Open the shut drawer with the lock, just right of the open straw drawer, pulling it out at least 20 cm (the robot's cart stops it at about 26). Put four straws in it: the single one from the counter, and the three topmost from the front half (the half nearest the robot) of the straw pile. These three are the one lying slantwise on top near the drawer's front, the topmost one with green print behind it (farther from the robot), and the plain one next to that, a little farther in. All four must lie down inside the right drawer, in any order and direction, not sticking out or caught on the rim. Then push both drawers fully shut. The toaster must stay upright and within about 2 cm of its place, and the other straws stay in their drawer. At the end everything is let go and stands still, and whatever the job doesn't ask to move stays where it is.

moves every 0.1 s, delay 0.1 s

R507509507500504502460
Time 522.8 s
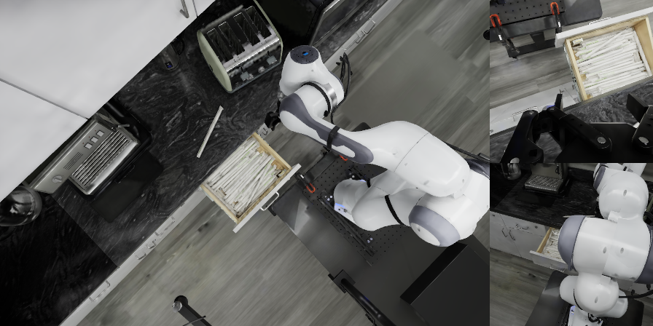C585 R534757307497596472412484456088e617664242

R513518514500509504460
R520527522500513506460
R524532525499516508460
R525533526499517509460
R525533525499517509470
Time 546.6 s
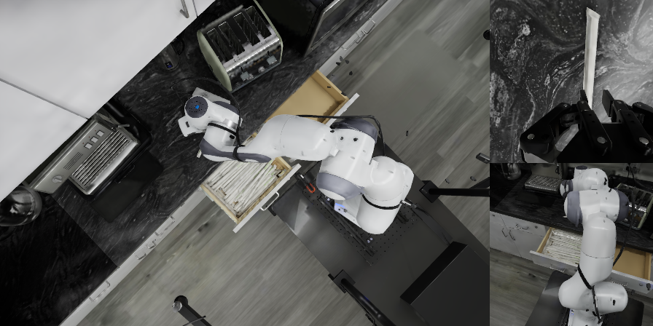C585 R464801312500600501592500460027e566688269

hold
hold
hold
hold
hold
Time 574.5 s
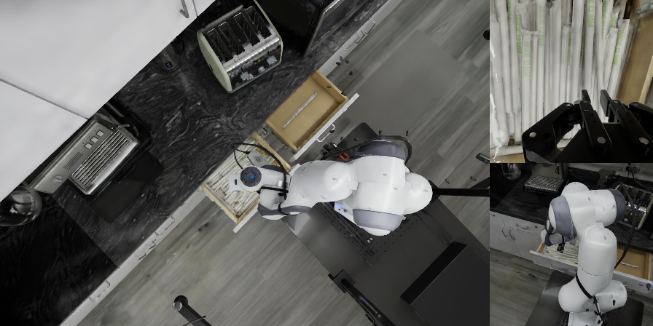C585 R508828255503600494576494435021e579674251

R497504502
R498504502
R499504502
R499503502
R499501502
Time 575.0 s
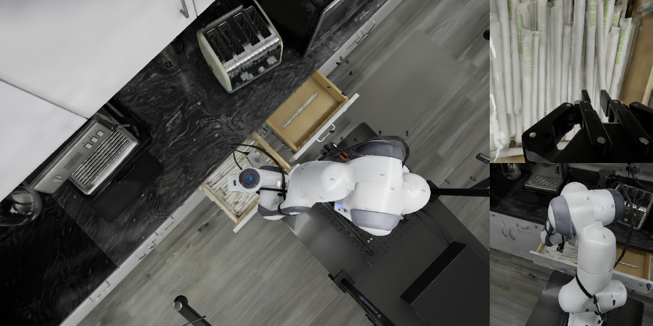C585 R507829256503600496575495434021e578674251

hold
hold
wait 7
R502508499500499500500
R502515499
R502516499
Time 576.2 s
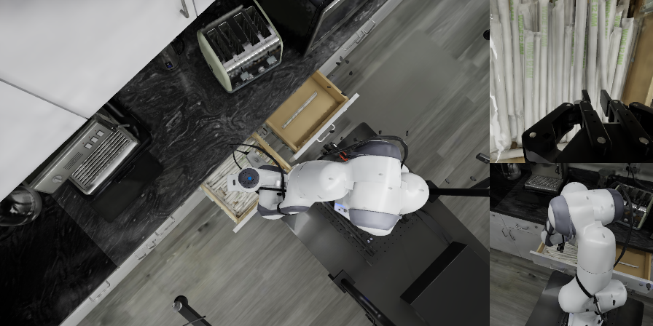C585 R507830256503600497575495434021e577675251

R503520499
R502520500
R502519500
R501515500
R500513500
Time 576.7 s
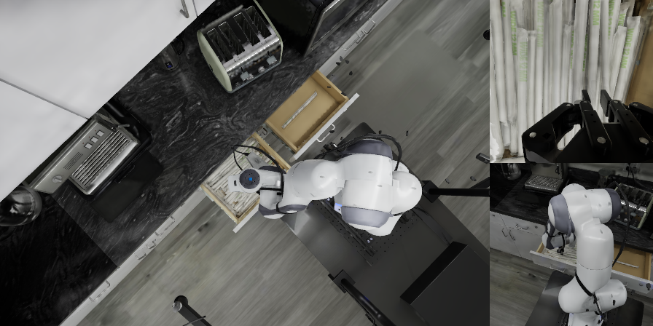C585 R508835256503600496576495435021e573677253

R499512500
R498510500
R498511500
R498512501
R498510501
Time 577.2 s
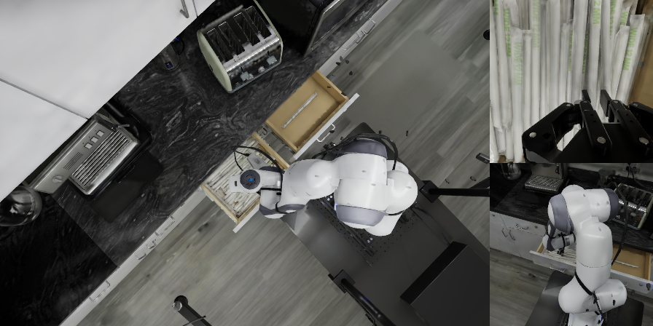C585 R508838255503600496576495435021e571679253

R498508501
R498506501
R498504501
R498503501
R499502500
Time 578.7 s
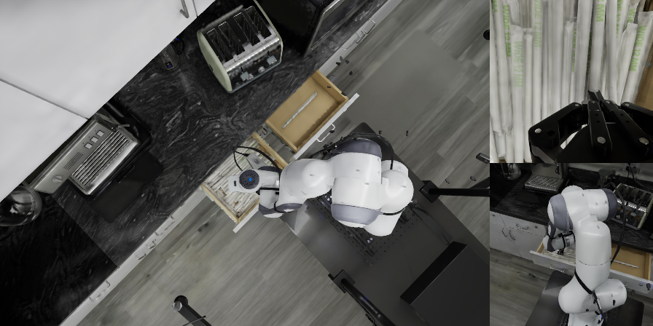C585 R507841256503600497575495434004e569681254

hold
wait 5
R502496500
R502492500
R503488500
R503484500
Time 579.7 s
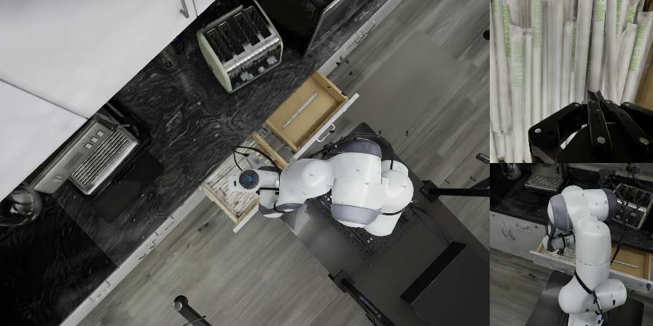C585 R507841256504600497575495434004e569681254

R501476499
R501468499500501501496
R500459499500502502496
R501453499500503502496
R502449502500503502496
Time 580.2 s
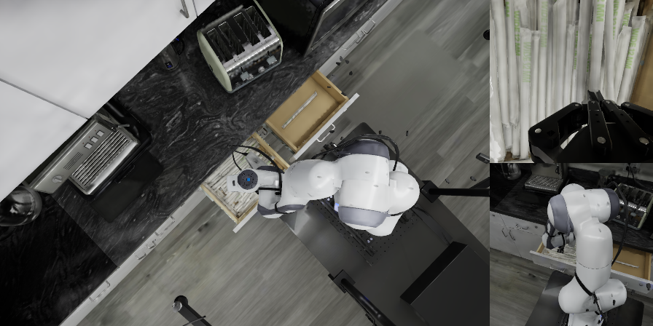C585 R506834256504600498575495434004e573678252

R504447504500504502496
R506460503500503502496
R507473501
R509486499
R508494497
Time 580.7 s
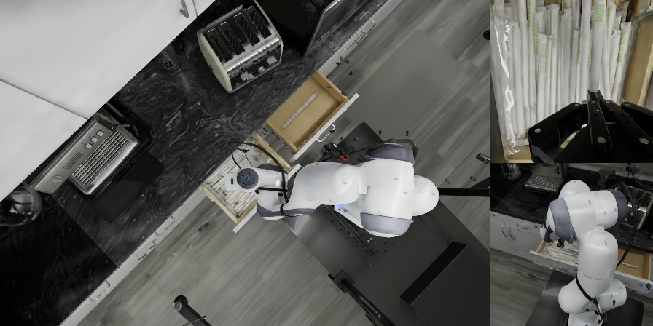C585 R505821258502600500574498432004e583672249

R507496497
R506496497
R504495498
R503495500
R502496500
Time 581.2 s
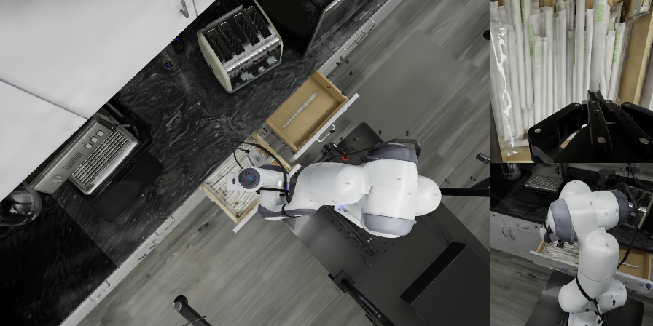C585 R506821257502600498572497431004e585671249

R501497501
hold
hold
hold
R499502500
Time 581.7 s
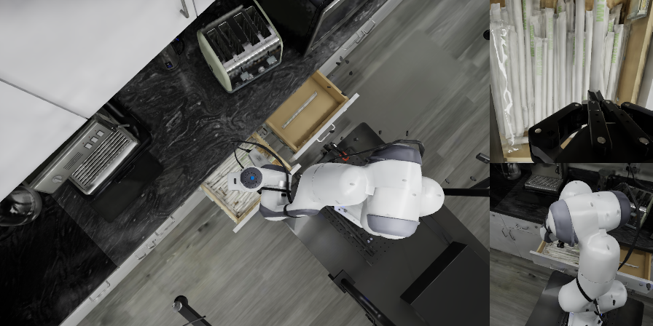C585 R507819257502600498573498432004e586670248

R499502500
R499502500
R499502500
R499502500
R499502500
R507501510
R515500520
R523499532
R528496539501501501496
R531493542
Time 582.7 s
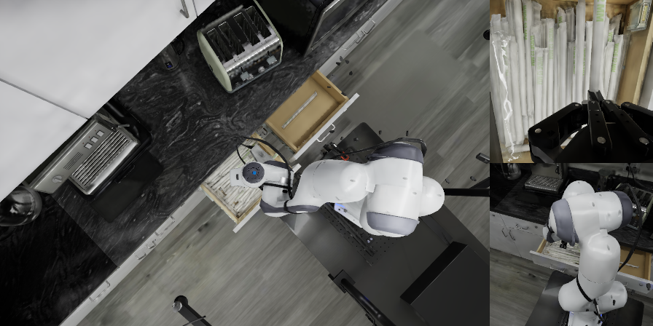C585 R511821263503600497573496432004e587670249

R531491541502501503496
R531490540502501504496
R530491540503500504496
R522492529502500504496
R522492529502500504496
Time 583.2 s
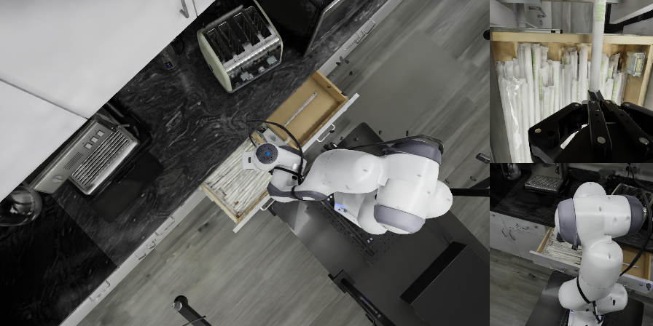C585 R522819278503600498572496431004e593668251

R523492531502500504496
R526493537503500504496
R520493530503501503496
R521493531503501503496
R522493533503500503496
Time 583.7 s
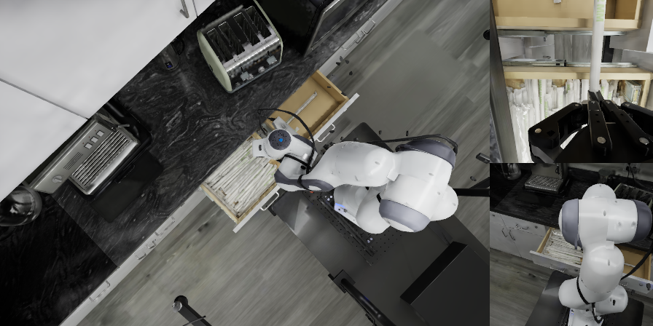C585 R531818289502600498571497430004e598667251

R526493538503499503496
R521494531503499503496
R522494533503500503496
R523494534503500503496
R526493538503500503496
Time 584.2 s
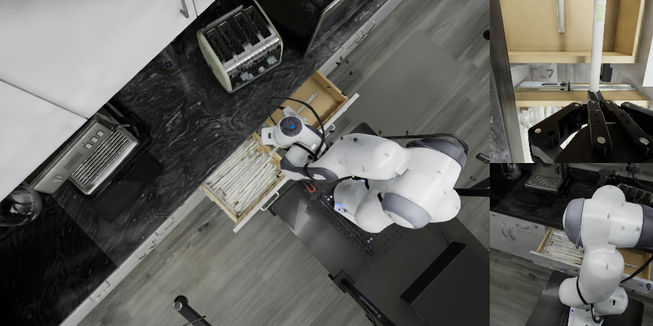C585 R539817300501600498571498430004e601666253

R521494531503499503496
R522496532504499503496
R523498534504499503496
R526500538504500503496
R521500531503500502496
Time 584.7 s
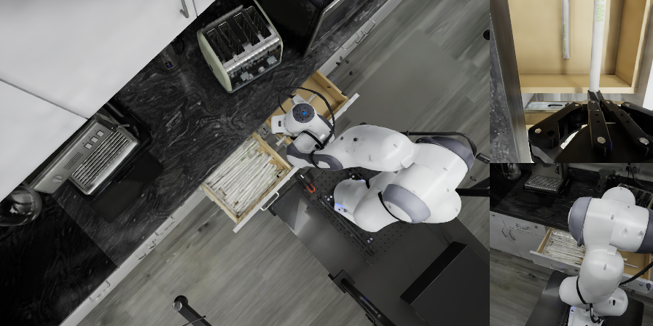C585 R548817311499600499571500429004e603666255

R521506532503500502496
R520513534503500502496
R522519538504500502496
R516518531503500501496
R514526530
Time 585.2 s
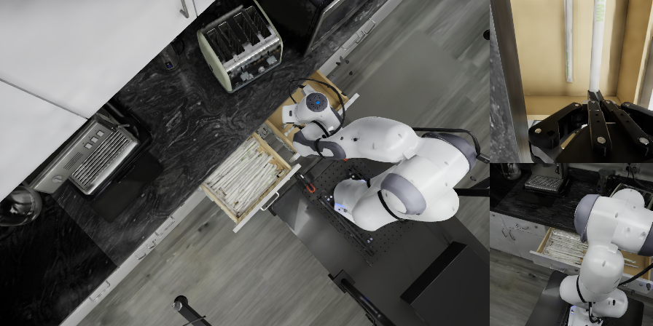C585 R557819321497600501570503429004e603667258

R510532530
R508534530
R506540527
R502542522
R498540518
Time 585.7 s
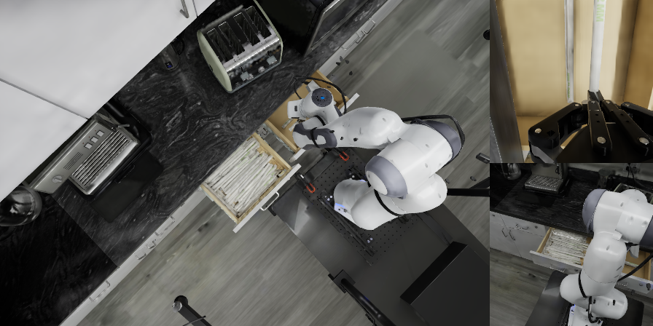C585 R563828328497600501570503429004e597671268

R496536515
R495526513
R495521512
R495517511
R495516510
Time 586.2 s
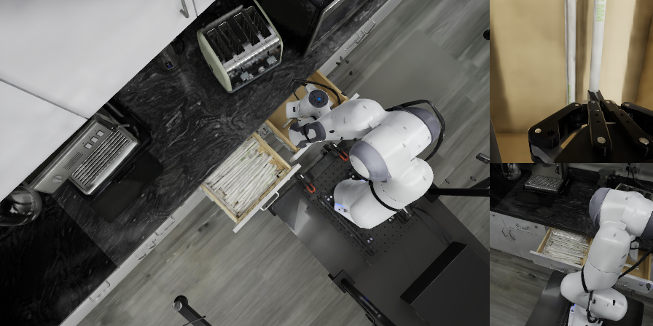C585 R564838330498600501570502429004e590677277

R495515510
R495515509
R495514509
R495514509
R496513509
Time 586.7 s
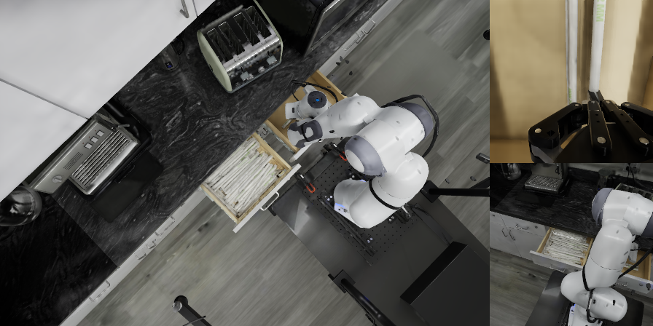C585 R563842330498600501570502429004e589679281

R496510509
R496507509
R496505508
R495503508503500502496
R496503506
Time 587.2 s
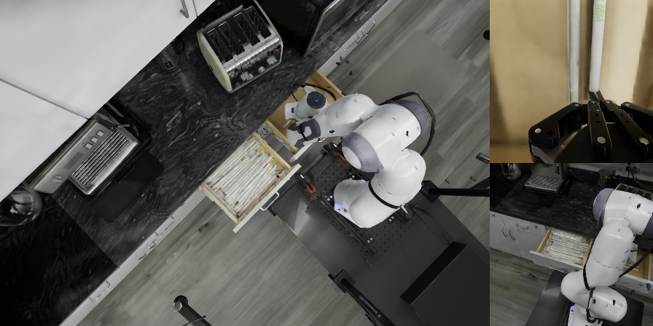C585 R563844331498600502570503429004e588681283

R498503504
R500502502
hold
hold
hold
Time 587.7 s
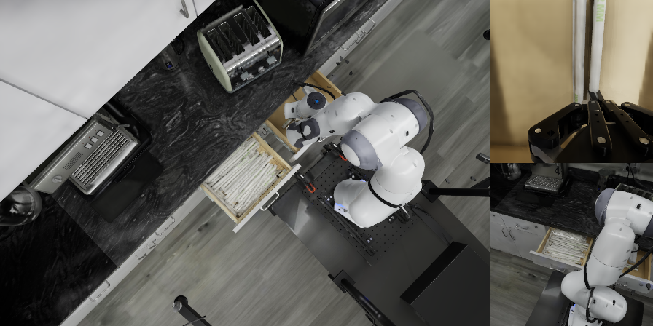C585 R562845333497600503570505429004e587682284

hold
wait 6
R500499499500500500515
R500499499500500500515
R500499499500500500514
R500499499500500500505
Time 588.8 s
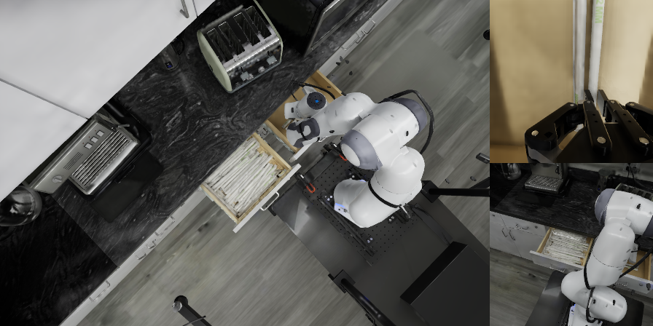C585 R562845333496600503570505429017e587682284

hold
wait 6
R501486499499500499500
R501473498
R502453496497498498500
R502436492496497497500
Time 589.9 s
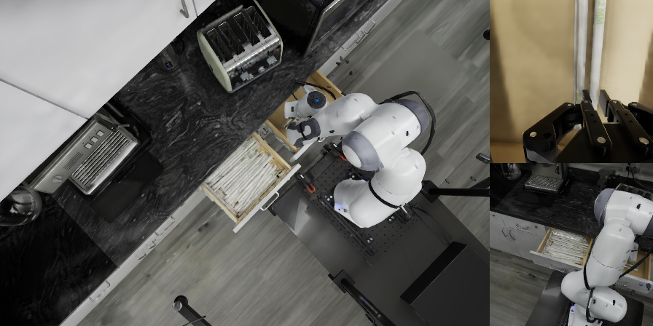C585 R562843333496600504570505429019e589680282

R497426481496497496500
R493423470496498495500
R488438459496498495500
R485454454496499496500
R485468454497499496500
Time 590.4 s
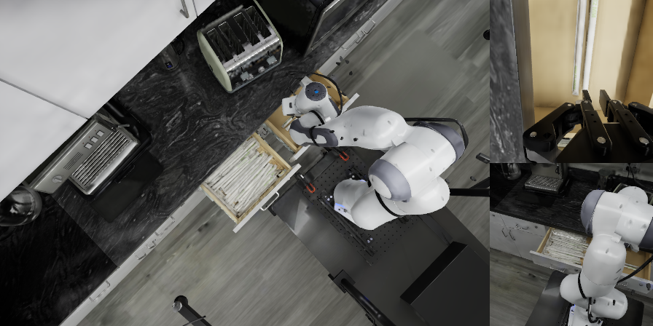C585 R557820328499600499575500433019e600669264

R484483455497500495500
R482491456498500495500
R480496456498500495500
R487498469499500495500
R486498469499500495500
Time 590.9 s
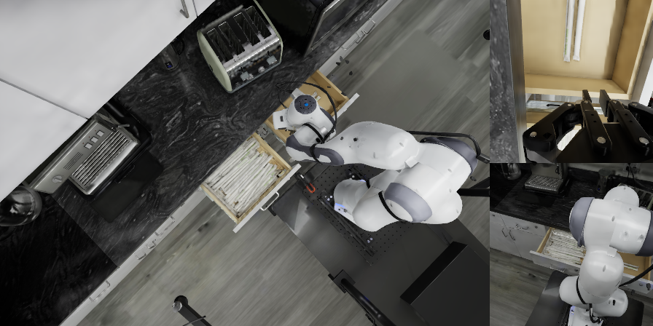C585 R548814312501600496577497436019e605666254

R485498468498501495500
R481498463498501495500
R485498471499501496500
R483498469499501496500
R481498467498501496500
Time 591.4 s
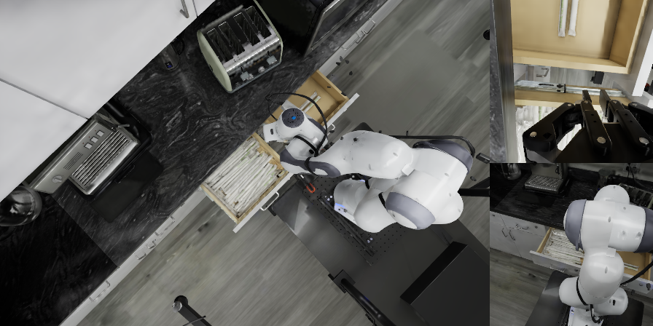C585 R541814300504600494578493438019e603666252

R477498462498501496500
R481498470498502497500
R479498470498502497500
R478498469498502496500
R474498464497502496500
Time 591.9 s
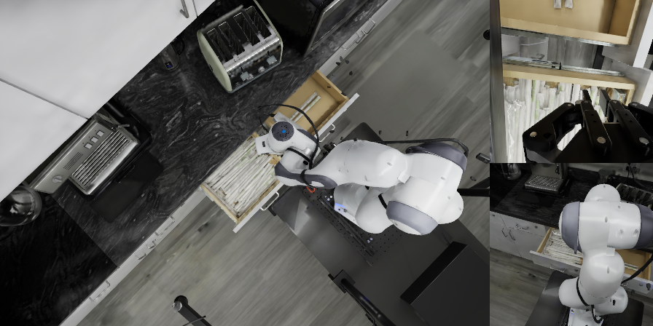C585 R534814288505600493579492440019e602666249

R478499471498502496500
R477501469498502496500
R476503468497502495500
R472504463497502495500
R477505471497502496500
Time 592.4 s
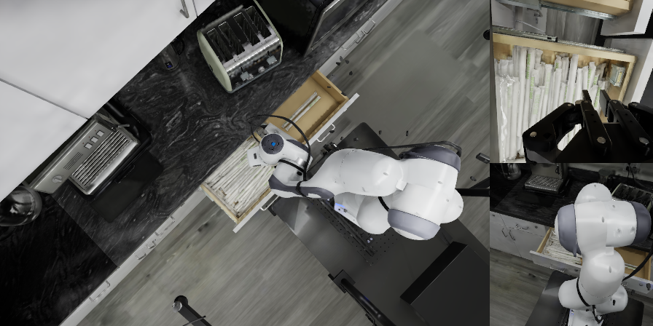C585 R527813277507599491580490441019e600666248

R476508470497502495500
R475511468497502495500
R472514464497502495500
R477512471498502495500
R479519473497501495500
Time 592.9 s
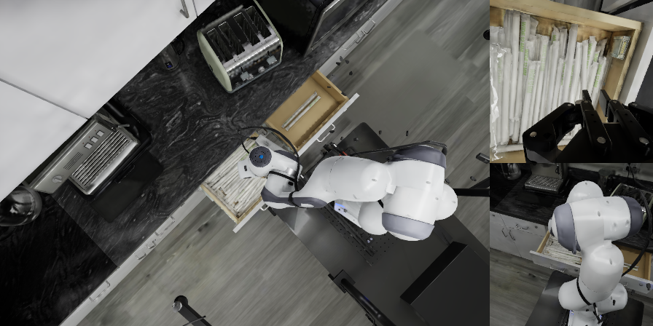C585 R519814265508599489581487443019e595667248

R481523477497501495500
R482526478497502495500
R482527480498502495500
R484523484498502496500
R486522489499502497500
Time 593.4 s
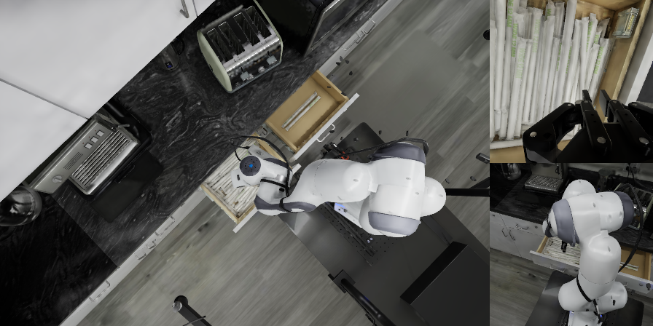C585 R515820257512598487582482445019e587670249

R488520494500502498500
R490519496500503498500
R491518497500503498500
R491518497
R491518497
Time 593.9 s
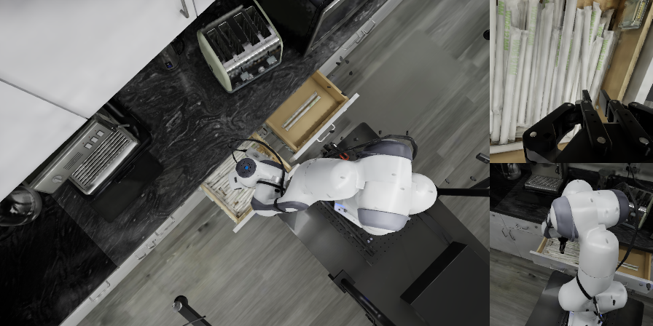C585 R513825254514598485582480446019e582673251

R491518497
R492515497
R492512498
R493509498
R493508499
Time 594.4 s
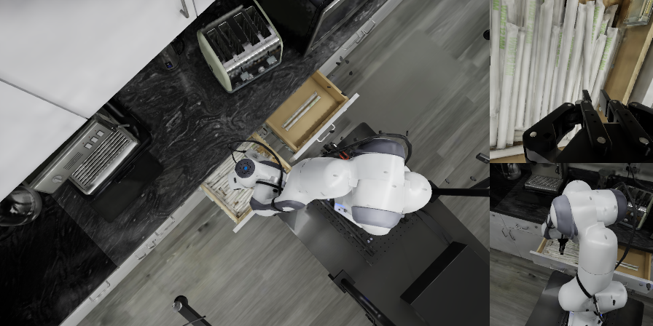C585 R513828254514598484581480446019e579674252

R493507499
R493507499
R494507500
R496506501
R498504503
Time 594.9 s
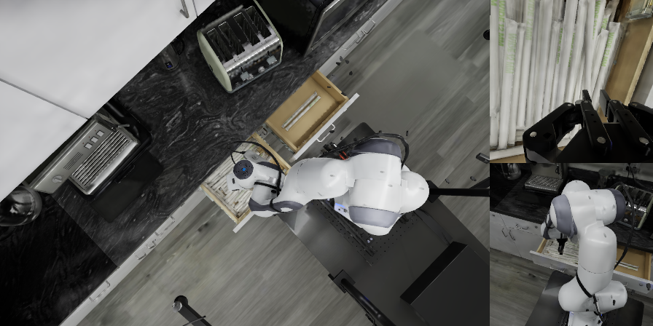C585 R511829253514598484580479444019e577675253

R500502504
R501499504
R501498503
R501498501
R501498500
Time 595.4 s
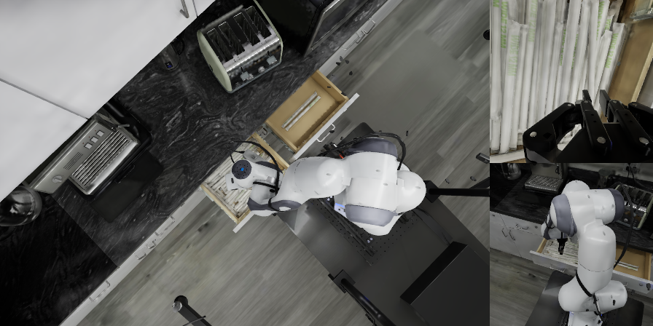C585 R511830254515598485580479444019e576676253

R502498499
R502498500
R502498500
R502498500
R502498500
R502498500
R502498500
R502507500501498501500
R503514499501497501500
R504516499
R504520497
R502522498
R501522498
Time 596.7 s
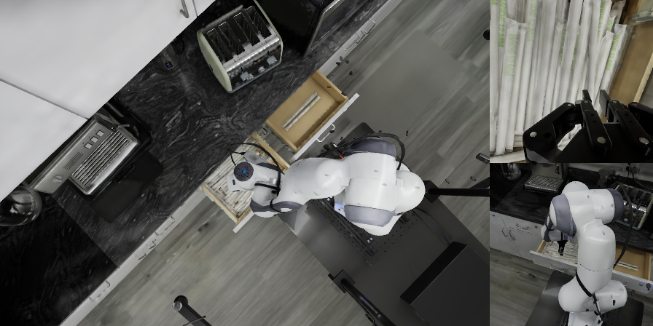C585 R512832253514598487582481445019e575676253

R500519498
R500518498
R499517498
R499515499
R499515499
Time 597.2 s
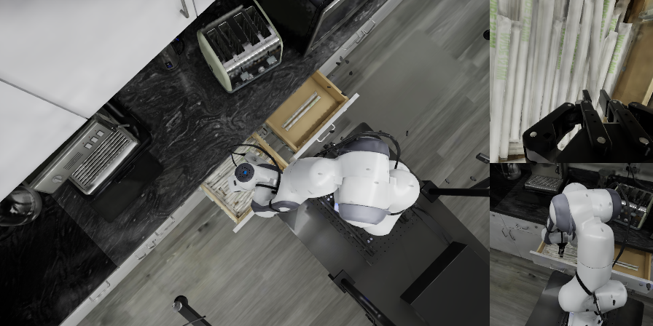C585 R512836253514598487582481446019e572678254

R499516498
R499514498
R499513498
R498510499
R498509500
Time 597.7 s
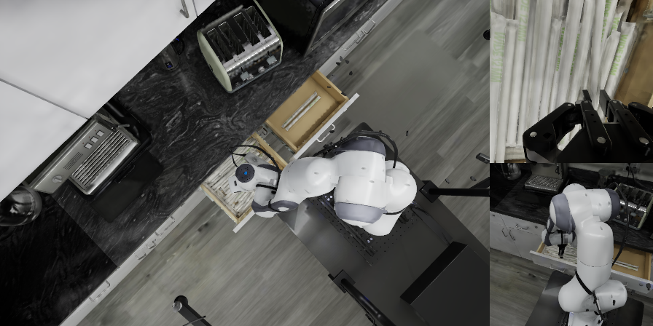C585 R513839252514598487582481446019e571680255

R497508500
R497508500
R497507499
R497506499
R497503499
R497501500
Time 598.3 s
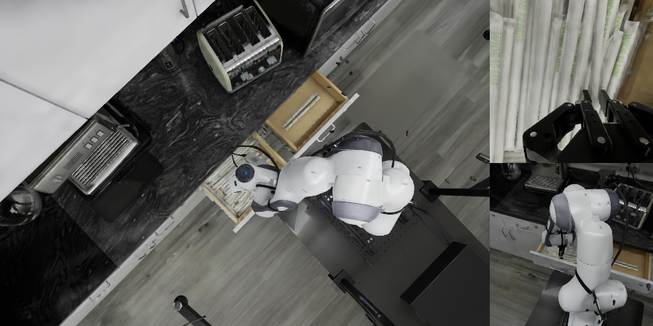C585 R513840252514598487582481446019e569681255

R498501500
R500502500
R500502500
R501502500
hold
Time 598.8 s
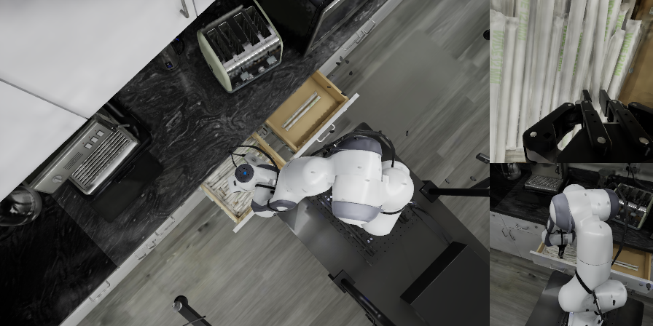C585 R512840252514598487582481446019e569681255

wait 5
R501501500500500500481
R501501500500500500481
R501501500500500500484
R501500499500500500493
hold
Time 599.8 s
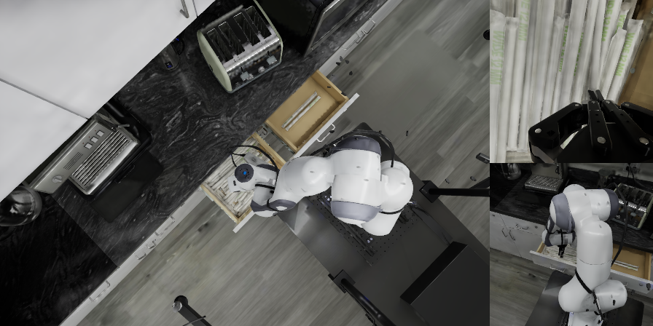C585 R512841253514598487581481445004e569681255

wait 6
R502496499
R502493499
R503490499
R503486499
R503481499501500501497
R503475499
R502466500502502502497
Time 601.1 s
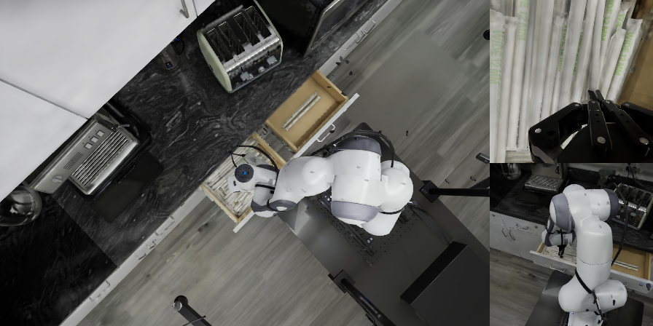C585 R512841252514598487582481445004e569681255

R501457502503504503497
R499450507504507503497
R498446510505508503497
R497447514505508503497
R497451517505508502497
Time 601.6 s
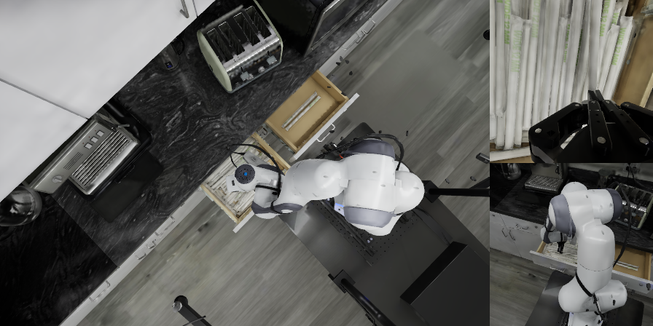C585 R508831254508599490580487442004e576676252

R502463514504506501497
R506474511502504500497
R509483506501503499497
R510488504501503499497
R510489504501503498497
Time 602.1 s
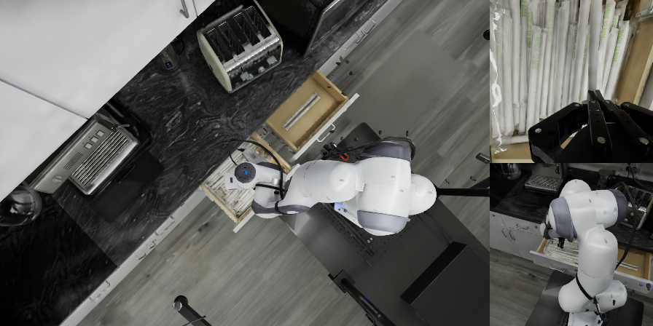C585 R505823257505600493578491438004e582672250

R509489504
R508489504
R505491503
R504494502
R502498501
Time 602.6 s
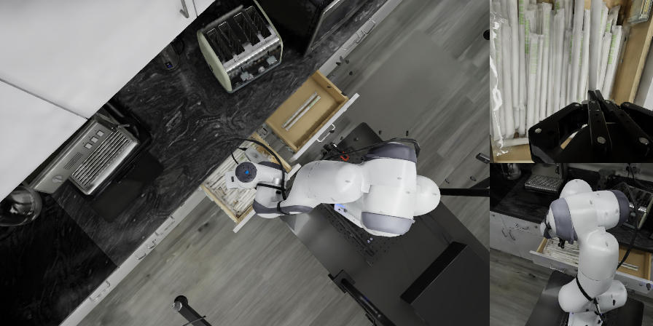C585 R507820258507600493577491436004e584671249

hold
R499503500
R499503500
R498502500
R498502500
R498502500
R498502499
R498502499
R498502499
R505502509
R513500518
R522499529500500501497
